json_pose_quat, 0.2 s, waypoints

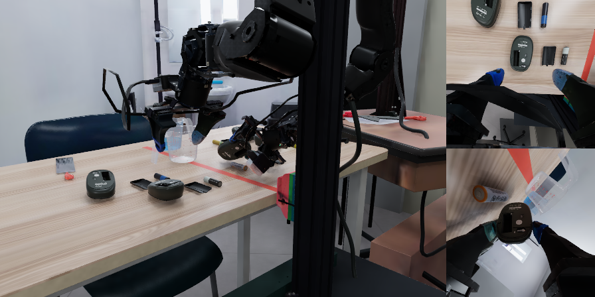R 282 -72 47, 93 10 -36, 22 64 74, 57. L 189 188 113, 40 1 -92, 3 -100 0, 79. Camera -405 620 289, 71 -66 -24, -68 -73 0
{"right": {"position": [0.282, -0.072, 0.047], "rotation": [0.492, 0.321, 0.761, 0.276], "gripper": 0.057}, "left": {"position": [0.189, 0.188, 0.113], "rotation": [0.002, -0.979, -0.013, -0.202], "gripper": 0.079}}

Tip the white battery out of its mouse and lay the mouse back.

{"right": {"position": [0.283, -0.071, 0.063], "rotation": [0.459, 0.402, 0.718, 0.334], "gripper": 0.016}, "left": {"position": [0.189, 0.187, 0.113], "rotation": [0.002, -0.978, -0.012, -0.206]}}
